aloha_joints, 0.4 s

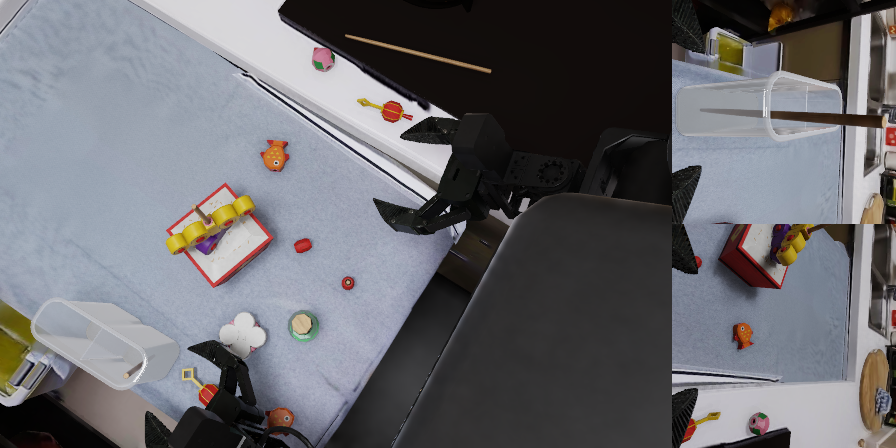R joints 59 -11 -3 -143 -7 24 4, 268 -217 163, 81 15 -57, 17 -98 -2, 95. L joints 24 32 -30 -115 29 8 40, 365 175 88, 86 3 -50, 4 -100 0, 95. Camera 176 27 926, 12 -19 -97, -84 -55 0
[0.415, 0.550, -0.523, -2.010, 0.499, 0.133, 0.699, 1.00, 1.023, -0.186, -0.046, -2.498, -0.128, 0.421, 0.062, 1.00]

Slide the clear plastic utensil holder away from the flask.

[0.322, 0.506, -0.523, -1.905, 0.513, 0.143, 0.654, 1.00, 1.023, -0.186, -0.046, -2.498, -0.128, 0.421, 0.062, 1.00]
